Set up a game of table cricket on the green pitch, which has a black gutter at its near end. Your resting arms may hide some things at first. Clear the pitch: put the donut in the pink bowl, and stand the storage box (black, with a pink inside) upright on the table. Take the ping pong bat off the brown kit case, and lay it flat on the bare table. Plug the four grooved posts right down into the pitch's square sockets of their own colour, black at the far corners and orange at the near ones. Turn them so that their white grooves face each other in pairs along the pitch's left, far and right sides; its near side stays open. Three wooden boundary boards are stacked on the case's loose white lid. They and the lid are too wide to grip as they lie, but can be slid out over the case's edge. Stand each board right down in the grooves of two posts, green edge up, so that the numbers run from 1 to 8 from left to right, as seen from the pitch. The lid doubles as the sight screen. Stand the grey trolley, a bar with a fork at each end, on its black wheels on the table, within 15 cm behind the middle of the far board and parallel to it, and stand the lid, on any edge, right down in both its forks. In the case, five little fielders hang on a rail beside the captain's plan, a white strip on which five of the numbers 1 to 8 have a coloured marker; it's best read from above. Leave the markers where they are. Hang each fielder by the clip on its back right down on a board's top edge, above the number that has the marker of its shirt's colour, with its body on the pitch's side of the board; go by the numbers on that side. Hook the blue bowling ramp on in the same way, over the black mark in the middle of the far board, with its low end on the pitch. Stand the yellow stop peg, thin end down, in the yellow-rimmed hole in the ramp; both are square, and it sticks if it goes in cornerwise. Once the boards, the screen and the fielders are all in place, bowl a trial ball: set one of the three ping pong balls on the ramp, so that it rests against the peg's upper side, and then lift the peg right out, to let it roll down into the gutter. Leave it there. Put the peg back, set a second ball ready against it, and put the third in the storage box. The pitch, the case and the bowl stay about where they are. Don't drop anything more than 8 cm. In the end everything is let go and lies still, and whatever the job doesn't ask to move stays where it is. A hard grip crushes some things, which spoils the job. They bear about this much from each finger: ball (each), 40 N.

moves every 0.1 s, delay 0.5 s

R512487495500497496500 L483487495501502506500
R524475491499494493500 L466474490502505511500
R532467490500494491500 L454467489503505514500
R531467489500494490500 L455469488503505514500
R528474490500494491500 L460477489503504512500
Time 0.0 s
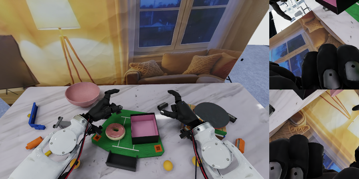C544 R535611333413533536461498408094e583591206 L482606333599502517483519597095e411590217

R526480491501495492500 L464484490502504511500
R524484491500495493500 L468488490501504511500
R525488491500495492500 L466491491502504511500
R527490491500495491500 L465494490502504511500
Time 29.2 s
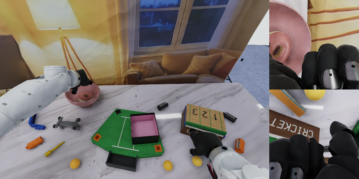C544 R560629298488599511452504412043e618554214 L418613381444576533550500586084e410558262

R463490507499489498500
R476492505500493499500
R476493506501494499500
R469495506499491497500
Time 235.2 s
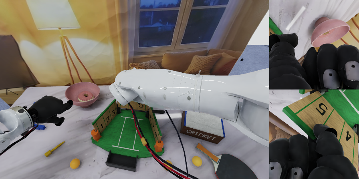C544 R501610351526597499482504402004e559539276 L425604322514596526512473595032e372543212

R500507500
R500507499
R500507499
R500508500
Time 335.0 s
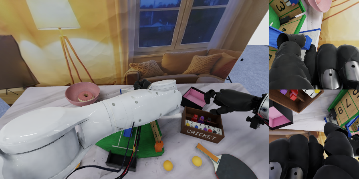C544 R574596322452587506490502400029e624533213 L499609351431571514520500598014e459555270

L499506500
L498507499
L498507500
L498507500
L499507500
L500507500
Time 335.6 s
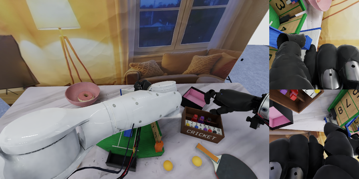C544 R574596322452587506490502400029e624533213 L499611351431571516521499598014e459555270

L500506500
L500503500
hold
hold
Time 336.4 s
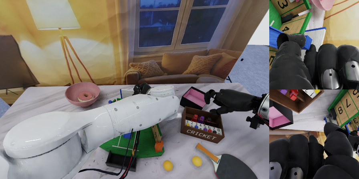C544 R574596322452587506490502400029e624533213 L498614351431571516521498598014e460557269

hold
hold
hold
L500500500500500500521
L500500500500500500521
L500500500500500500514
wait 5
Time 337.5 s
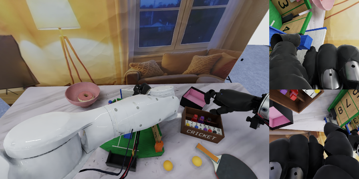C544 R574596322452587506490502400029e624533213 L498615351431571516521499598028e460557269

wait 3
R505513506500503498490 L503486500
R510525512499507497490 L505472499
R509526510498506498500 L505472501
R509526510499506497500 L499477502
R512529513499507496500 L494478501
R508526509499506498500 L493481502
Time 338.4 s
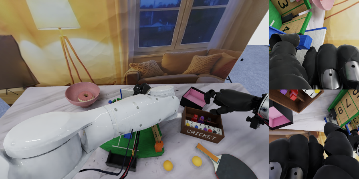C544 R575598323453588508489503401026e623535214 L499613351431570515520499598029e460556269

R509525510499506498500 L496491502
R510527511499506497500 L498498501
R509525510499506497500
R505516505499504498500
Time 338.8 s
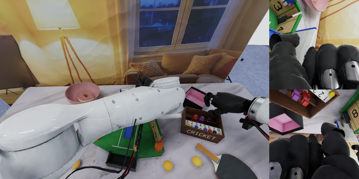C544 R579609328458590510479502402022e622540218 L499602351431570516521499598029e458553271

R503513502
R503514502500502499500
R503515502
R501512501
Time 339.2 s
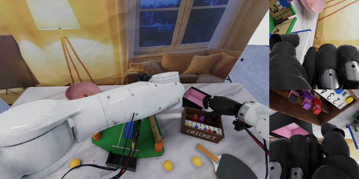C544 R583618333463592513471502404022e620545222 L499600351431571516521498598029e456551272

R502510501499501500500
R502509501
R501508501
R501508500500501499500
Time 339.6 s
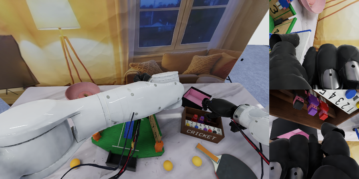C544 R584623334464592514468502405022e619548224 L498600351431571516521498598029e456551272

R501509500
R501506499
R501503499 Le500495502
Le500495502
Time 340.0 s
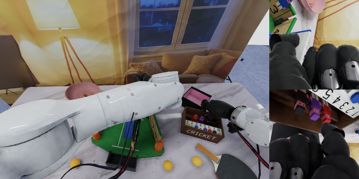C544 R585626335464592514467502405022e617550225 L498600351431571516521498598029e456551272

L500498502
hold
L501502499
hold
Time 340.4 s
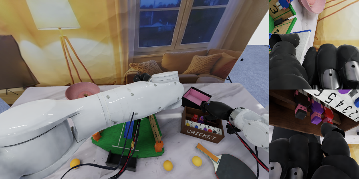C544 R585628335465593515467502406022e617551226 L498601351431571515520499598029e456551272

hold
hold
hold
hold
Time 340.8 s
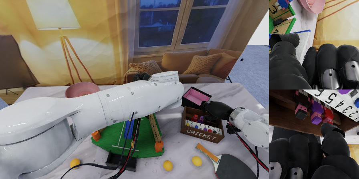C544 R585628335465593514467502406022e617551226 L498600351431571516521498598029e456550272

hold
hold
R500503501
R500506501
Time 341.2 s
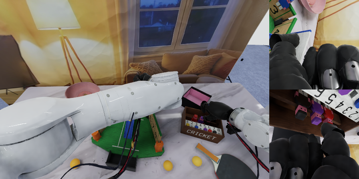C544 R585628335465593514467502406022e617551226 L498600351431571516521498598029e456550272

R499507500
R499508500
R499507501499500500500
R500507500
R500507501
R500507501
R499508501
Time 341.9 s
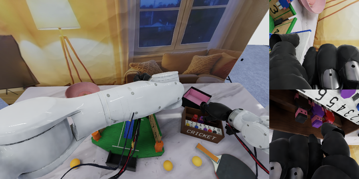C544 R585631335465593515467502406022e616552226 L498600351431571516521498598029e456550272

R500507500
R500504500
hold
hold
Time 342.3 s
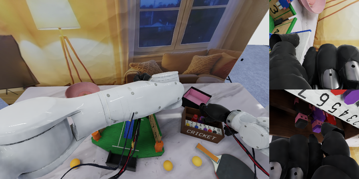C544 R585634336465593514467502406022e615554227 L498600351431571516521498598029e456550272

hold
R499500500499500500480
R499500500499500500480
R499499501500500500490
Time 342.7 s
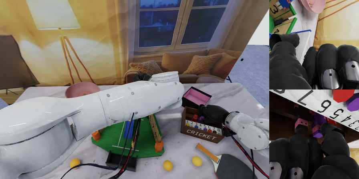C544 R585636336465593514467501406022e615555228 L498600351431571516521498598029e456550272

R499499500500500500490
R500500500500500500490
hold
hold
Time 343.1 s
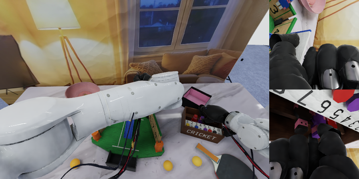C544 R585636336465593513467501406013e615555228 L498600351431571516521498598029e455550272

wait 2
R500496501 L485499496500498495500
R500493501 L471498492501497490500
R501491501 L460498491501495488500
R502493501 L476500493500497493500
R501491501 L478500493500498493500
R501489501 L471500490500497490500
R501486502 L460500491500495488500
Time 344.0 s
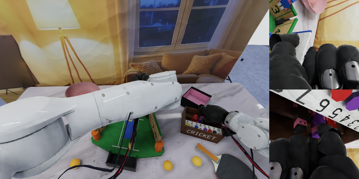C544 R585635336465593513467501406013e615554228 L493599350436575515518496598029e449551273

R501491501 L477500494500497493500
R501488501 L477499493500497493500e472497493
R501485500 L471499490500497489500e462497487
R501481501 L459497492501495489500
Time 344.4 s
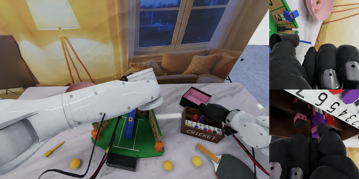C544 R585632336465593513467501406013e616553227 L482599347445583513513493599029e433552272

R500487501 L476499494501497494500
R493481502 L491500497
R487472502
R483465504
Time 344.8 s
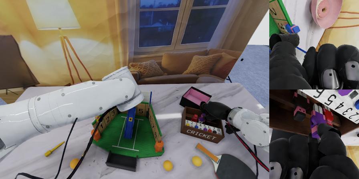C544 R585628336465593513467501406013e617551226 L472598344457590511508492599029e419553269

R480467504501498500490
R476470504
R475471505
R471476505501498501490
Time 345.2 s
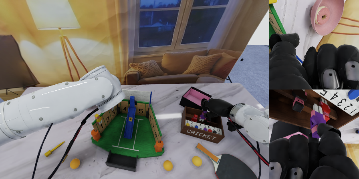C544 R582621336466593512467500406013e618548225 L466598342462592511505491599029e411553265

R466481505501497501490
R465484505
R464485505501497501490 Le499494502
R463487506501497501490 Le499493502
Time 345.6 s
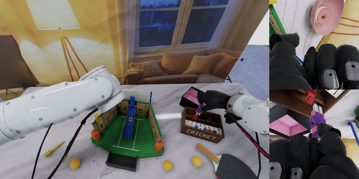C544 R575611337466593512468500405013e619546226 L466598342462592510505491599029e411553265

R465489506500498500490
R463491505500497500490
R463493504501497501490
R463494504
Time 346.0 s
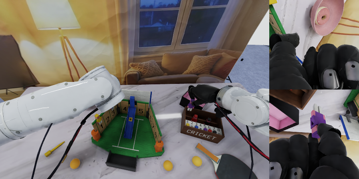C544 R560604339465593511471500404013e616547230 L466598342462592510505491600029e411552265

R464495504500498500490
R462495504500497500490
R464495504
R465496504500498500490
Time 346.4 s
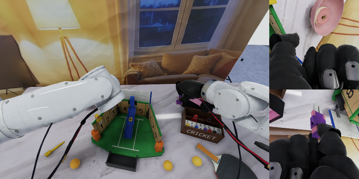C544 R546600341464593510474501404013e612551237 L465598342462592510505491599029e410551266

R464497505500497500490
R465497505e479510517
R465498505500498501490e478510516
R464498505500497501490 Le499494502
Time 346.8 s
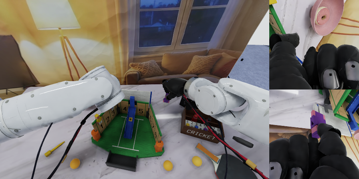C544 R532599343464593509476500403013e606554245 L466598342462592510505491599029e410551266

R469499505 Le499493502
R479499503
R491508502
R498515504
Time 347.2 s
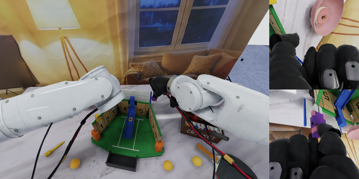C544 R517598345463593508479500402013e598557252 L466598342462592510505491599029e410551266

R499517502
R498514501
R498511501
R498510501
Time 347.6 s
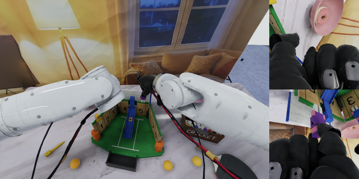C544 R508598346463593508481501402013e592559256 L466598342462592511505491599029e410549266

R499509501
R499508501
R499508501
R499507501
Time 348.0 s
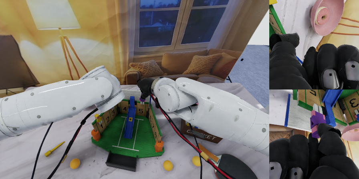C544 R508603347463593508481501402013e590560256 L466598342462592510505491599029e410549266

R500505500
R500502500 Le500495502
Le500495502
hold
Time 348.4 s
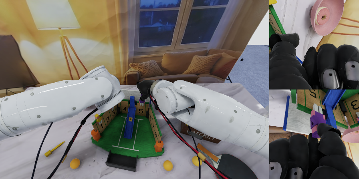C544 R507606348463593508481501402013e589562256 L466598342462592510505491599029e410549266

hold
hold
hold
R499502502
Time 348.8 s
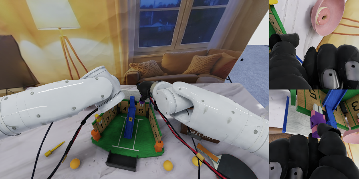C544 R507607348463593508481500402013e588562256 L466598342462592510505491599029e410548266

R498504504501499500490
R498504505
R499505506
R499503505
R500501502
hold
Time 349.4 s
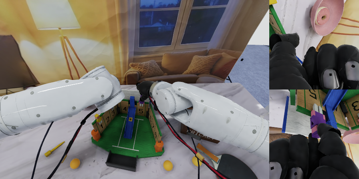C544 R506608349463593508481501402013e588562257 L466598342462592510505491599029e410548267

hold
hold
R501502501501500500490
R501505501
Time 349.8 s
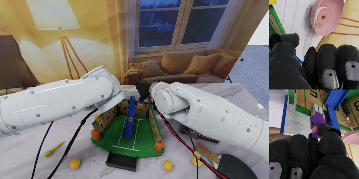C544 R506610350463593508482501402013e586563257 L466598342462592510505491599029e410548267

R501507500
R500507499500501500490
R500507500
R500507499
R501507500
R500507500
